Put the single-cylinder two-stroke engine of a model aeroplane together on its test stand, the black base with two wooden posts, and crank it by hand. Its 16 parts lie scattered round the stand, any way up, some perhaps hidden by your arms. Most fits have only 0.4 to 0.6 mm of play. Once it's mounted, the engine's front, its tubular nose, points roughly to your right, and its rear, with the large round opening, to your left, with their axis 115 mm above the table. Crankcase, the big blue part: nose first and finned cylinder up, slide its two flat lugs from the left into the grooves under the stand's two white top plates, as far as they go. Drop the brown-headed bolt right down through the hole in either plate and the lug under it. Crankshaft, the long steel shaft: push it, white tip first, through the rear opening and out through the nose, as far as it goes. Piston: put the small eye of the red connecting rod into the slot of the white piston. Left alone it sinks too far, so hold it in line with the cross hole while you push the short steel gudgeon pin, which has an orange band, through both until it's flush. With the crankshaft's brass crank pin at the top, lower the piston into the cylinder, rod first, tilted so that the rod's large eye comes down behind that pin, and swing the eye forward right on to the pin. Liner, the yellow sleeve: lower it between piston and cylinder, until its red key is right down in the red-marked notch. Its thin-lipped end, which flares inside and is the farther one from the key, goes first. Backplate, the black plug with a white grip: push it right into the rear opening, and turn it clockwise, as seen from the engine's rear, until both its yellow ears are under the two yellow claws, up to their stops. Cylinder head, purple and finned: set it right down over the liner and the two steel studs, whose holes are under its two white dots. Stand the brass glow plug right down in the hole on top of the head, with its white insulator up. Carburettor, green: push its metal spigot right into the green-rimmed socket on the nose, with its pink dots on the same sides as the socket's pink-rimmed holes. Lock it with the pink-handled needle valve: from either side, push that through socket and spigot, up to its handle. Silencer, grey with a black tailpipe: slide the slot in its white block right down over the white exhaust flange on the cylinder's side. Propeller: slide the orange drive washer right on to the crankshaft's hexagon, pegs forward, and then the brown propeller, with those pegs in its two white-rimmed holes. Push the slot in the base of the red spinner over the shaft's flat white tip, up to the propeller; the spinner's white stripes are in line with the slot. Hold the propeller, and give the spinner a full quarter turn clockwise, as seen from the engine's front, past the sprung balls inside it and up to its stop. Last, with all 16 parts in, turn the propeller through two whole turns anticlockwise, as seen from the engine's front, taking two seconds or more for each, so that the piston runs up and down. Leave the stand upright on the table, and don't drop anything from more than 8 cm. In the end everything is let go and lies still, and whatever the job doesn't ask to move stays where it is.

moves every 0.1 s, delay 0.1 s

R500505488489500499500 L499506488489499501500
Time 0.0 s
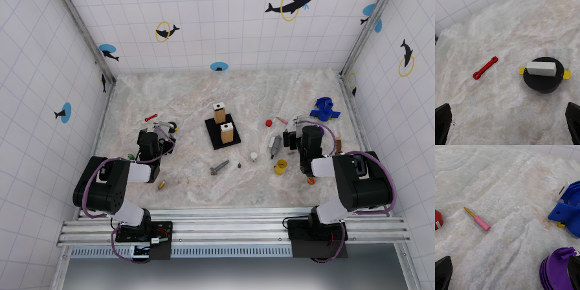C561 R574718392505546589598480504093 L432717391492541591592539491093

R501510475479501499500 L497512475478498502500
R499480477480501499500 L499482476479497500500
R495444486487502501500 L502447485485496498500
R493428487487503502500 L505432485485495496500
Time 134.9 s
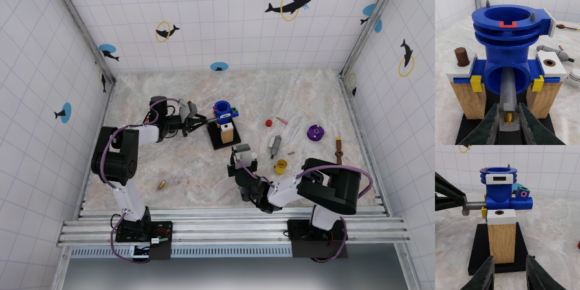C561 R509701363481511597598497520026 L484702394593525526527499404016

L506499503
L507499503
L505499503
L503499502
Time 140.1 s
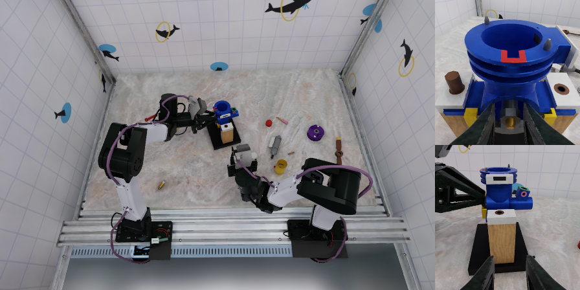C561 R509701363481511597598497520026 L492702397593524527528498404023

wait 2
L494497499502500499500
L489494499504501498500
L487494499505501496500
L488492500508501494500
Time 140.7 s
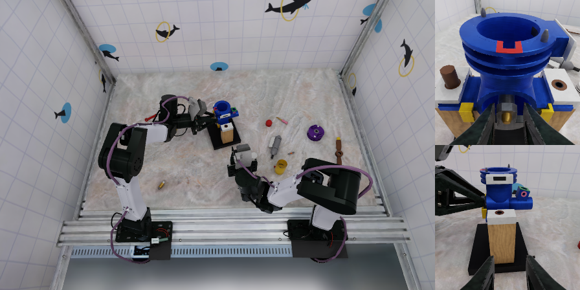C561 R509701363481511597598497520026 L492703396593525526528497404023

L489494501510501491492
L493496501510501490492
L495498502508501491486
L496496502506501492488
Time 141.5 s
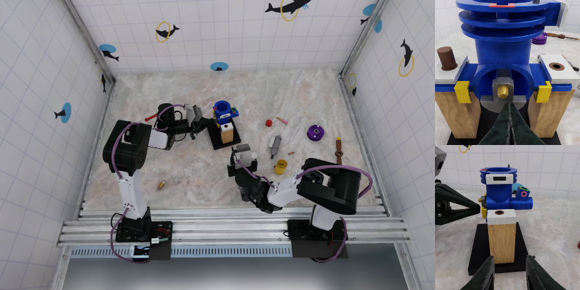C561 R509701363481511597598497520026 L490707395595515527527499404000

L494496502503500497500
L495493502503500497500
L495492503503500498500
L495493503503500498500
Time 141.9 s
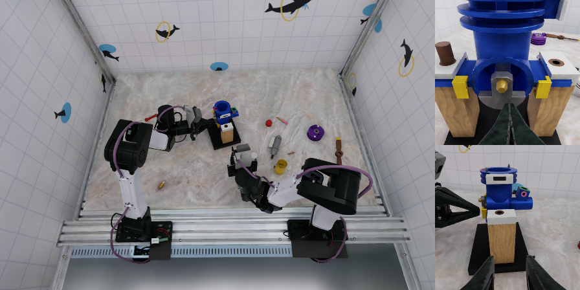C561 R509701363481511597598497520026 L490708395595513527527498404000

L495494502503500498500
L495494502503500498500
L495495502503500498500
L497497501
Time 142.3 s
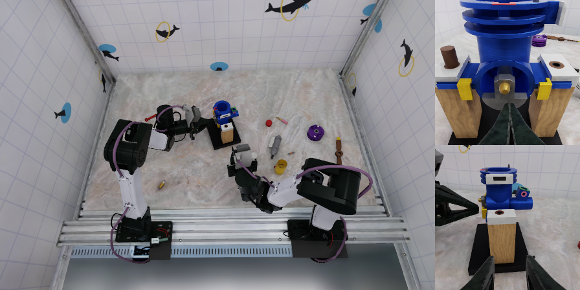C561 R509701363481511597598497520026 L489707395596512527527499404000

hold
hold
hold
hold
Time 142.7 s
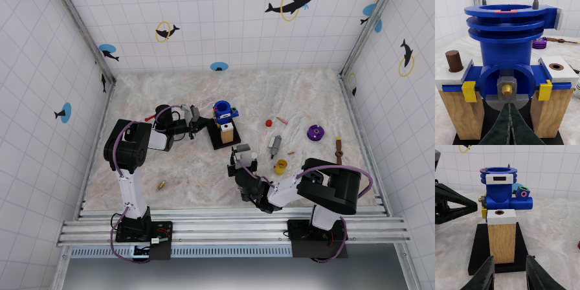C561 R509701363481511597598497520026 L488706395596510527527501404000

hold
L503501501
L506500503
L506500503
L508498504
L510496506
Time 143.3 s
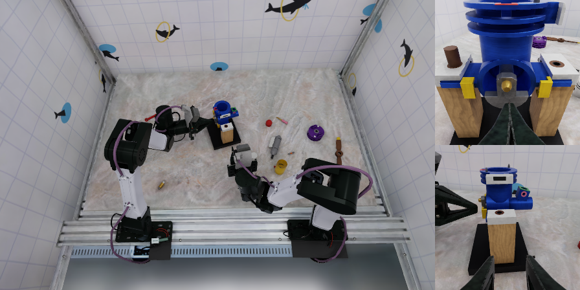C561 R509701363481511597598497520026 L488707395596511527527499404000

L511495507
L514495508
L514493510
L514492511503497500500
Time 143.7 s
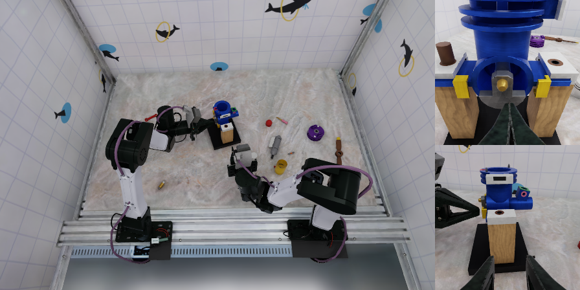C561 R509701363481511597598497520026 L490708395596511525526498403000

L513491512503497500500
L514492512503497500500
L516491512503498500500
L500500500500500500500
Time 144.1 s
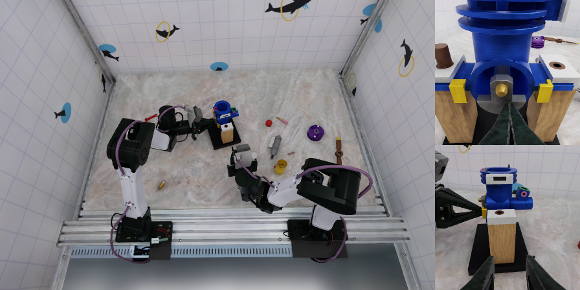C561 R509701363481511597598497520026 L491708395596511526526497403000

hold
hold
L503499499
L503498499
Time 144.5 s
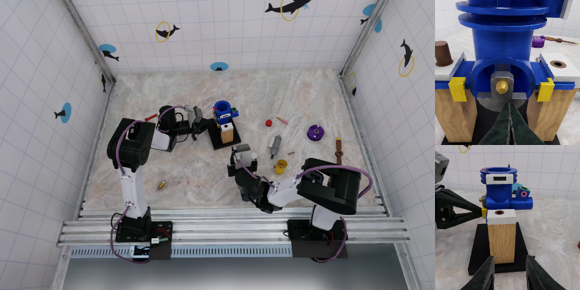C561 R509701363481511597598497520026 L491709395596511526526496404000

L503498500
L501497501
L500495502502499500500
L499494503503499500500
L499492503504499501500
L498491503504499501500
L499489503505499500500
L499489503504499500500
L500490502504499500500
L500489502504499500500
L500490502504499500500
L500489502504499500500
L500490502504499500500
L500490502504499500500
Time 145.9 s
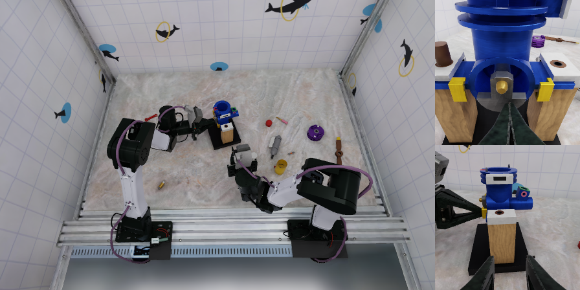C561 R509701363481511597598497520026 L491709395596511526526497403000

L500491502503499500500
L499494502
L499498502
hold
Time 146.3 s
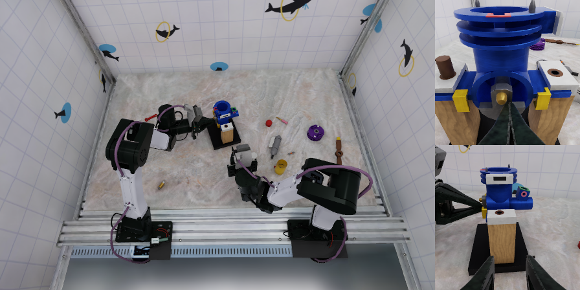C561 R509701363481511597598497520026 L491706395596510526526500403000

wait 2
L503501502
L506501503
L508500504
L508500505
L511500505
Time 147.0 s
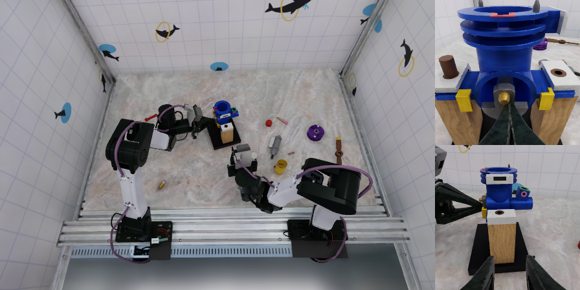C561 R509701363481511597598497520026 L491706396596510527527501404000

L513499506
L513500507
L512502507498499500500
L512503507
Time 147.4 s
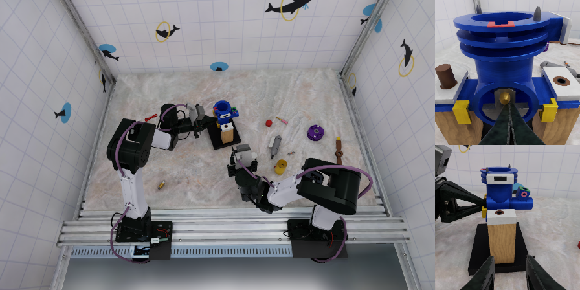C561 R509701363481511597598497520026 L493705396595510528528502404000

L514502507
L514502507
L514502508
L514502508
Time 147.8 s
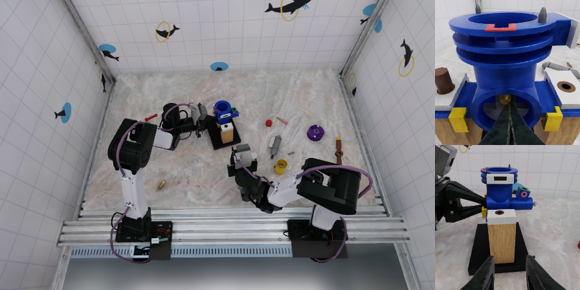C561 R509701363481511597598497520026 L495705397595511529529502404000

L500500500500500500500
L500500500
hold
hold
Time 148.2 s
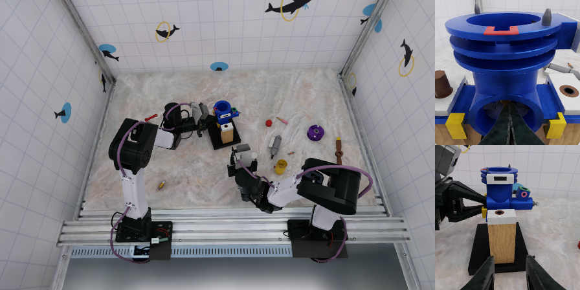C561 R509701363481511597598497520026 L496705397595512529529501404000

L499501500
L499502500499502499500
L498503500
L499504500
L499504500499502499500
L499504500499502499500
L499504500499502499500
L499504500499502499500
L499504500499502499500
L499504500
L500504500
L500504501
L501503501
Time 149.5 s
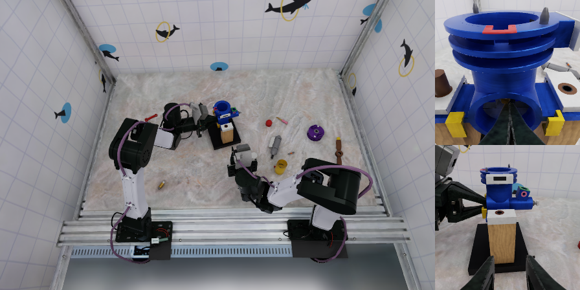C561 R509701363481511597598497520026 L496706397595511528528502404000

L500502501
hold
hold
hold
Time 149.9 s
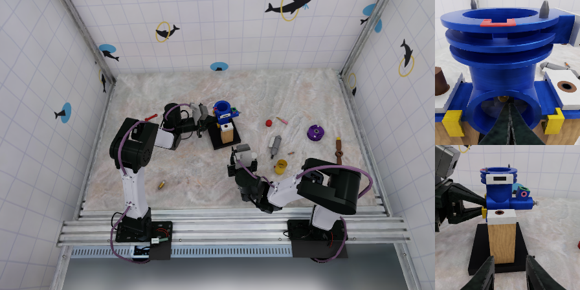C561 R509701363481511597598497520026 L496706397596511527527501404000

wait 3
L503501502
L505501504
L507502504
L508502503
L508502502
L508502502
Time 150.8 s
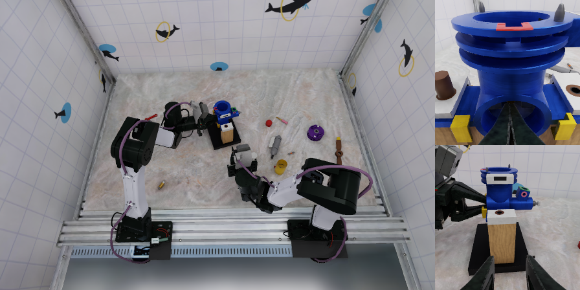C561 R509701363481511597598497520026 L496706399596510527527501404000

L508503501
L508503501
L509503500
L510503500
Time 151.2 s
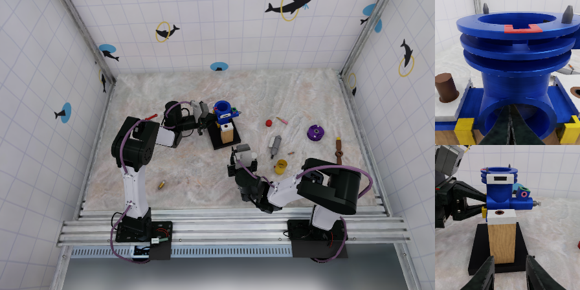C561 R509701363481511597598497520026 L497706400596510527527501404000

L511502500
L511502500
L510503500
L508503500
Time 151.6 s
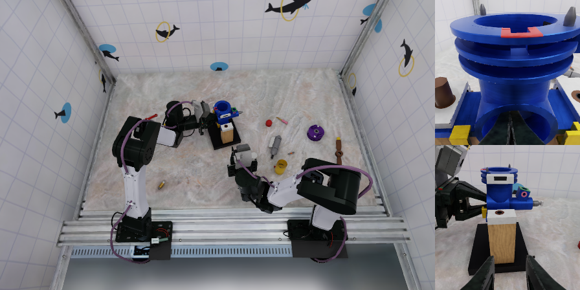C561 R509701363481511597598497520026 L498706400596510527527501404000

L507502500
L507502500
L507502500
L506502500
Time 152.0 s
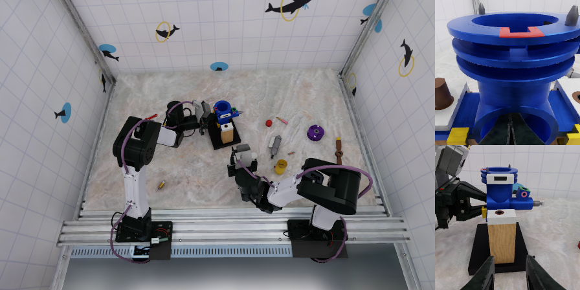C561 R509701363481511597598497520026 L499706400596510527527501404000

L504501500
hold
hold
R507504512496499495500 L488501495500501500500
R514507523493498490500 L473502489500503500500
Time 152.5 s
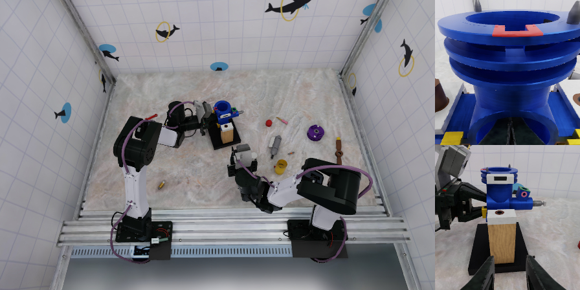C561 R509701363481512597598497520026 L499706399596511527527501404000

R532498538491500489500 L454503485498502501500
R542485545490501492500 L438503479497501501500
R552475543490501495500 L444498479493498502500
R556475538489500495500 L460494478491496503500
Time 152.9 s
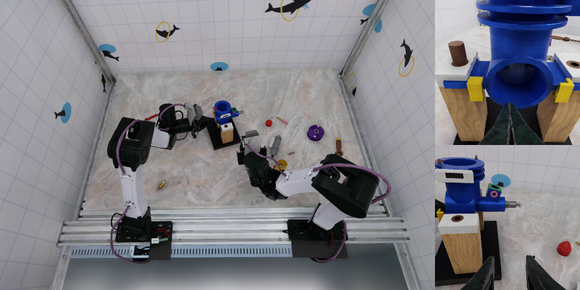C561 R522700376487521597599492515026 L487709398595513530530496405000

R562480526488498495500 L492490472484495505500
R564483517486498496500 L513492466478492508500
R565483503486497498500 L527490454475487513500
R565481494487497500500 L533490443473484516500
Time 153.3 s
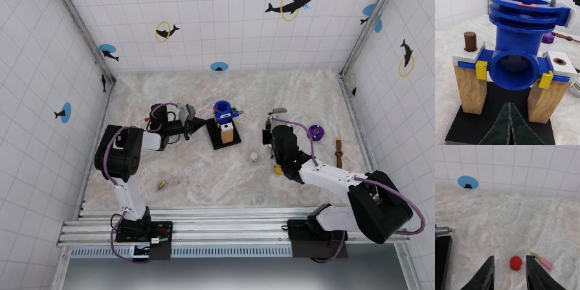C561 R546691387495529595599493507026 L485705393591522534538486408000

R562477482491498502500 L524494439475480518514
R559472476494499503500 L513500442478476520508
R543472475497499503500 L508519457480473521509
R531471478500499503500 L510533470483472523500
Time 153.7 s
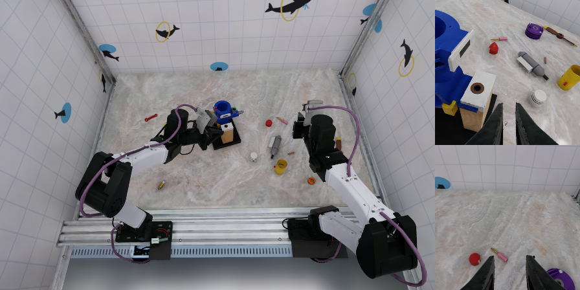C561 R571682384501535594600497500026 L500696374583540539550478416010

R511483485500496502500 L520549485487472524517
R502491491500496501500 L530550497492472525514
R496495496500496500500 L539546500499475522522
R497492498501497499500 L540542496503478520515
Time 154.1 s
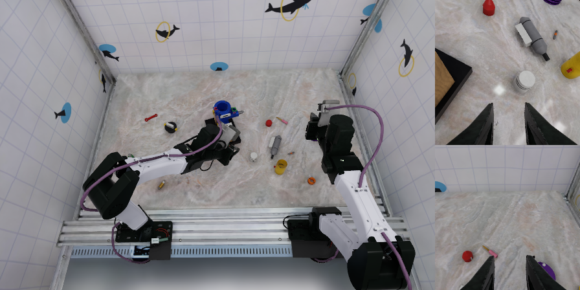C561 R577678380500536593600500500026 L514710365563564545569482429029

R498490499502498499500 L529530494506482515514
R499489499503499499500 L521520496507486510507
R500489499503499499500 L504509503505489506500
R500491499503500499500 L495502508504491503500
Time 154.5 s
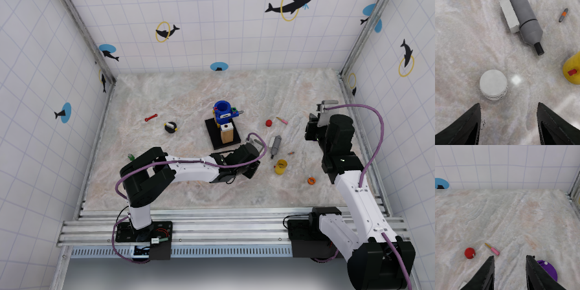C561 R576678380498537593600500502026 L529722359547571553577496436046

R500493500 L490499510503493502500
R501497500 L491499508502495502500
L492499507501497501500
L493499506
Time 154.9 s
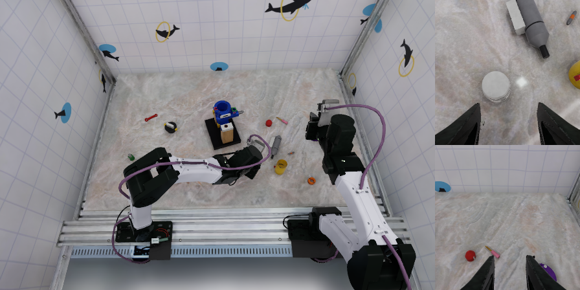C561 R576676380498535594600499503026 L528722360544570557580499440046

L494499505
L495499505
L495500504
L497499502
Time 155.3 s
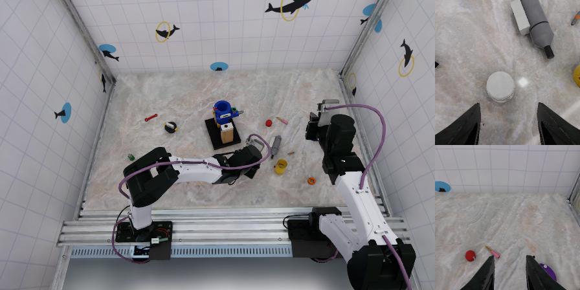C561 R576676380498535594600499503026 L527722361543570557581499441046

hold
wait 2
L502505505
L505509509
L507512512
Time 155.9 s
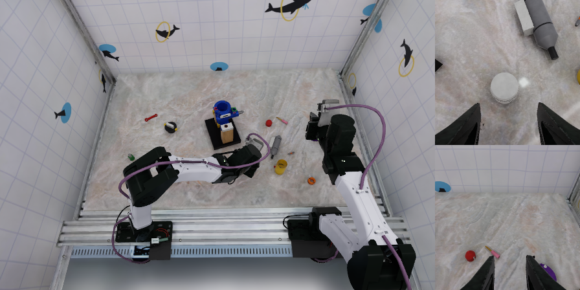C561 R576676379498535594600499503026 L527722362542570558581499442046

L511513512
L514510511
L515504510502503497500
L516503509502503496500
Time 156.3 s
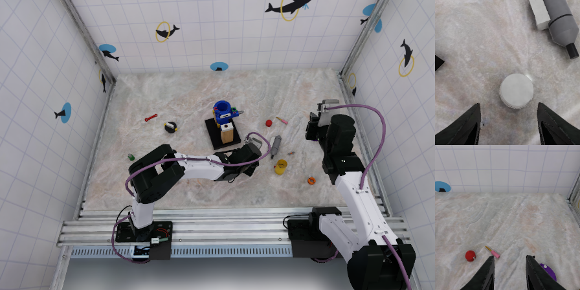C561 R576676379498535594600499503026 L526727365539572558583501444046

L516504508502503497500
L516505507501503497500
L516505507501503497500
L514503506501503497500
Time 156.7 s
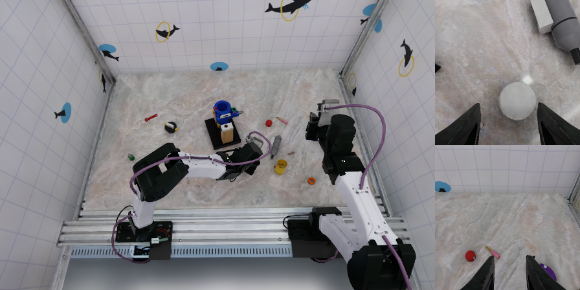C561 R576676380498535594600499503026 L527728366538572558583501444046

L513501504501503497500
L512500503501504497500
L512500502501504497500
L512500502501504497500
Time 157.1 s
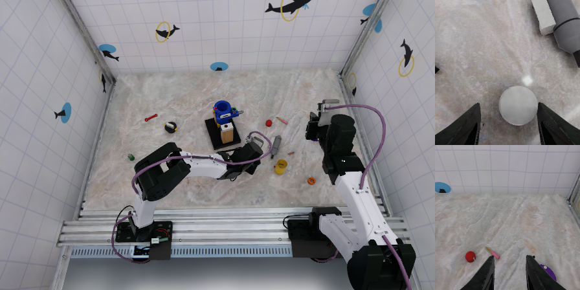C561 R576676380498535594600499503026 L528729367538572558583502444046

L512500502501503497500
L511500501501503497500
L508499501500502497500
L505499500
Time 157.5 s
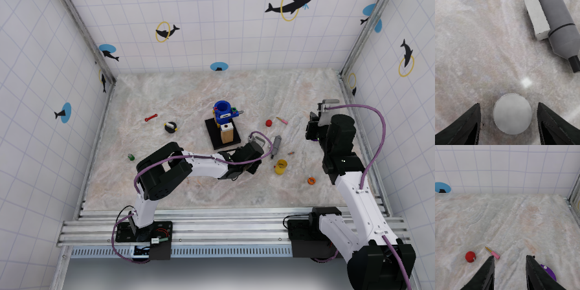C561 R576676380498535594600499503026 L530729368540570558582501442046

L502499500
hold
hold
hold
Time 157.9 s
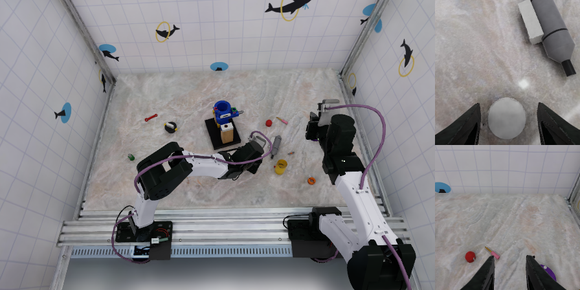C561 R576676380498535594600499502026 L531728368543570558581499441046

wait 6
L499501499500500501494
L499501499500500501494
L499501499500500501488
L499501499500500501488
L499501499500500501488
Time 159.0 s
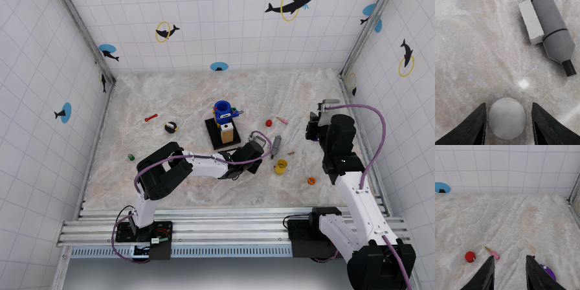C561 R576676380498535594600499502026 L531728368543570558581499442034

L499501499500500501488
L499501499500500501494
L499501499500500501494
L499501499500500501494
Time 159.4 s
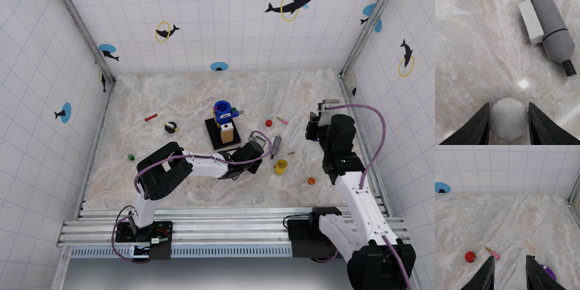C561 R576676380498535594600499502026 L531728368543570558581499442031

L499501499500500501504
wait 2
L499483500
L499466500
L500467500
L500468500
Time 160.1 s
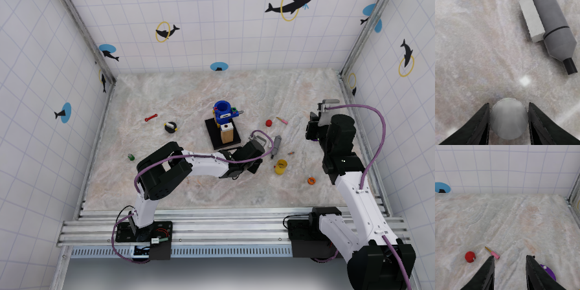C561 R576676380498535594600499502026 L530728367540572557581501441031

L501472500502500497500
L501475501502500496500
L502475501503500496500
L504474502503500495500
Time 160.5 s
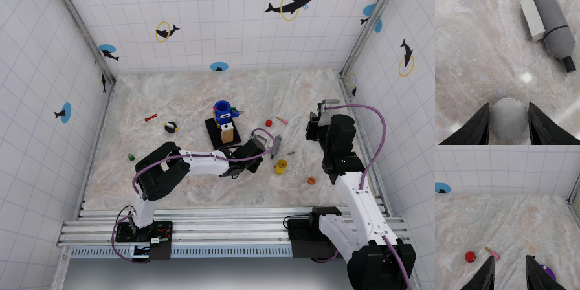C561 R576676380498535594600499502026 L530726367539573556581502441031

L504476502503500495500
L503484502502500496500
L502493501
hold
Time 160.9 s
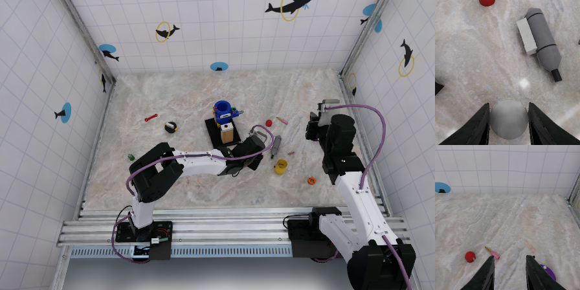C561 R576676380498535594600499502026 L530720367542570557581500441031

hold
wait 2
R487496504504496504500 L495496500493497492500
R473492509508492507500 L488491500487494484500
R453498509509486511500 L469484498478489475500
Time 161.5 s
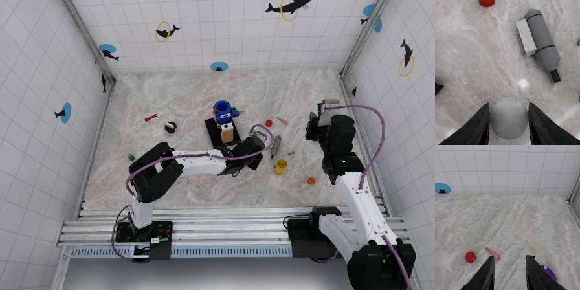C561 R575676380497534594600500503026 L530719368543570557581497442031

R439505509508481514500 L451481494472486470500
R429515503504478516500 L441482485467484465500
R424517497503476517500 L441483476464484461500
R420514487503473519500 L448487468463486458500
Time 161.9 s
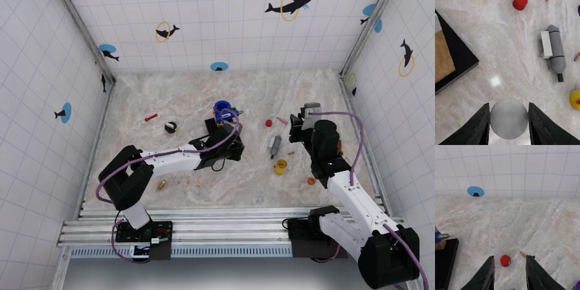C561 R557681381477528593597509521026 L512711369552569550585463462031

R420511481503472520500 L455489465463488456500
R419508480502471520500 L468491474464490455500
R417505481500470520500 L476492484464492454500
R416504486499470519508 L483494497464495455500
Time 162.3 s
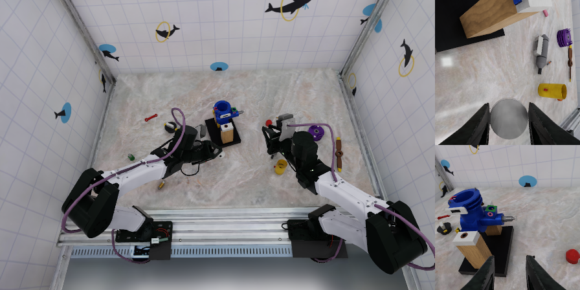C561 R533689375449524582585524546026 L493708364569559542566425496031

R416503489498470519508 L484496503463497455500
R418506488497471518509 L480501504464499458500
R418503487498471518505 L475509502463501462500
R424504484498473517507 L477511495469502469500
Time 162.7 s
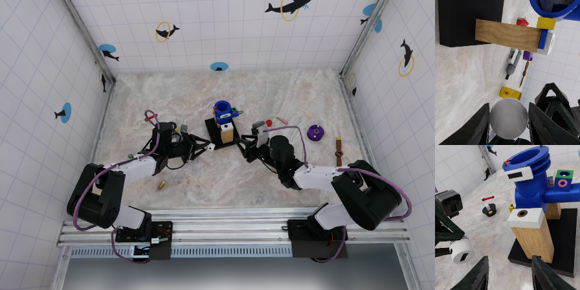C561 R509700370426524563567539564036 L482708370584541537530410531031

R431511480496475514505 L482509490475504475500
R448512481496480511505 L493506484484506483500
R460511483496484508500 L499505483489507489500
R475502490499489506500 L503506483493507493500
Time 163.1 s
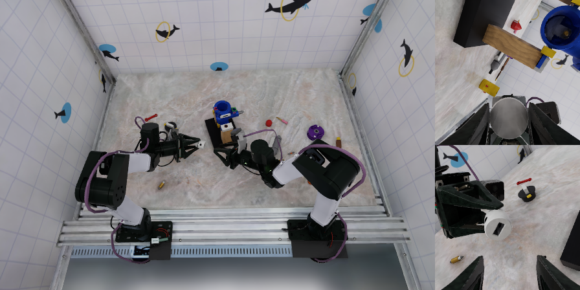C561 R490709365413521545549549572043 L476709373590529533510414549031

R483496495500492505500 L502508484493506495500
R488494497501494504500 L502510485493505496500
R490496498500495503500 L501511486493504496500
R491498498500495502500 L500510488494503497500
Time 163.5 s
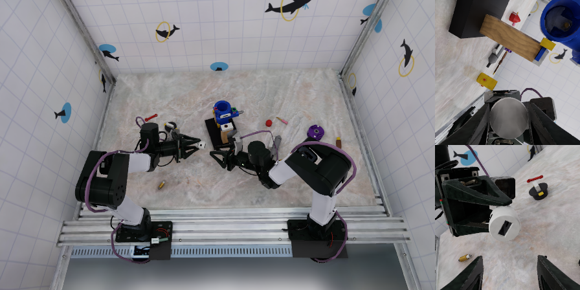C561 R488709363411518541544550574044 L476709371592527530509414551031

R491500498499496502500 L500506492496502498500
R493500498499496501500 L500501497
R496501498
R497500498
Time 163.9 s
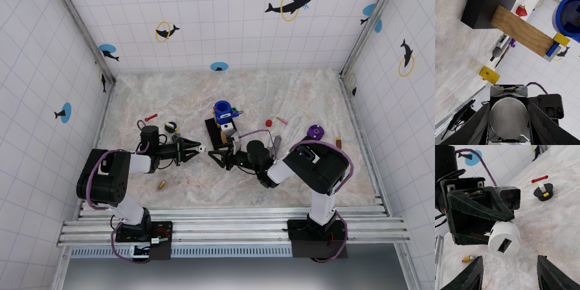C561 R486708363409516538541551576044 L477711368593526526508416554031

R499501499
R500502500
R500502500
R500502500
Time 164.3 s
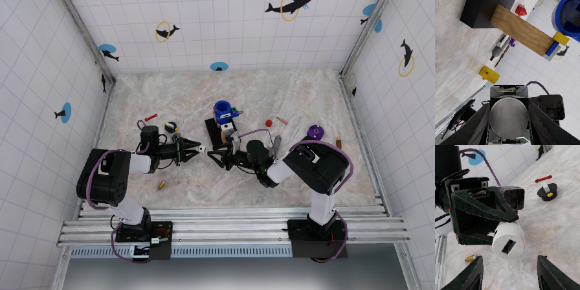C561 R485708363408516537540551576044 L476711368593526526508416554031

R500502500
R500502500
R501502501
R501502501
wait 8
R493503503500501501500
R487504505
R483503506
R484497506501502503500
R488495506501502503500
